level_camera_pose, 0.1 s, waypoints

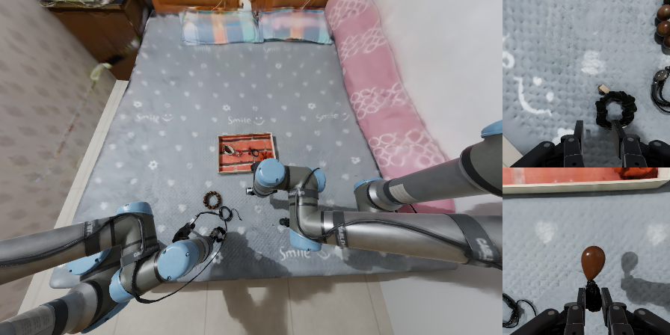R 58 663 119, 0 100 1, 100 0 6, 21. L -158 692 -90, 1 100 1, 59 -1 81, 35. Camera 766, 2 94 35, 100 -2 0
R514666280500600501600500506021 L460673228501600501559499581035

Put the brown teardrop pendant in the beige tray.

R503666293500600500600500501000 L460673228501600501559499581036
